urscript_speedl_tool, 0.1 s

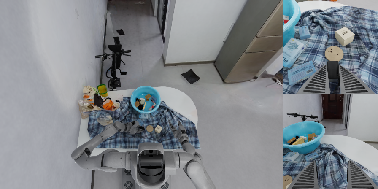R 294 1268 544, -16 44 88, 98 0 17, 77. L -4 1387 532, 62 75 24, 37 -1 -93, 25. Camera 1444, 0 83 56, 100 0 0

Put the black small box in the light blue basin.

speedl(in_tool([0.000, 0.000, 0.000, 0.00, 0.00, 0.00]), a=5) # right
rq_move(90) # right
speedl(in_tool([-0.003, -0.002, -0.004, 0.00, 0.00, 0.00]), a=5) # left
rq_move(208) # left
